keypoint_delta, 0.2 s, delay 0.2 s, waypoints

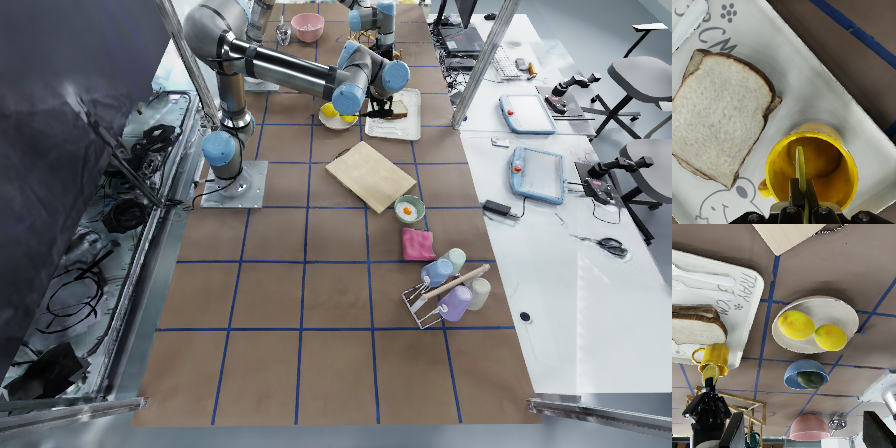R 123 705 943, -13 71 69, -98 -1 -18, 81. L 250 903 1320, 13 98 -15, -64 20 74, 4. Camera 1010, 0 87 49, 100 -1 0

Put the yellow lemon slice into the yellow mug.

R500501500495499501504499501 L498522500505499497499500503
